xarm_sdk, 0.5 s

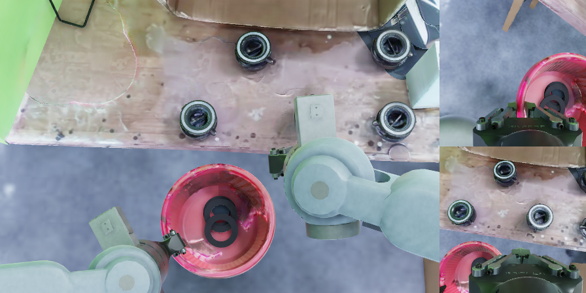R 457 -88 112, 34 6 -94, 18 -98 0, 0. L 329 91 -56, 30 -10 -95, 53 -81 26, 15. Camera 186 -6 1116, 26 3 -97, 10 -100 0
right.set_servo_cartesian([456.6, -88.4, 111.5, 179.8, -20.1, 10.7])
right.set_gripper_position(0)
left.set_servo_cartesian([329.0, 91.3, -55.9, 164.8, -10.8, 36.4])
left.set_gripper_position(122)

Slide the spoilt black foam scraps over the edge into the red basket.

right.set_servo_cartesian([456.8, -88.7, 111.7, 179.7, -20.1, 10.7])
right.set_gripper_position(3)
left.set_servo_cartesian([315.0, 150.0, -11.9, 164.6, -10.3, 36.2])
left.set_gripper_position(4)
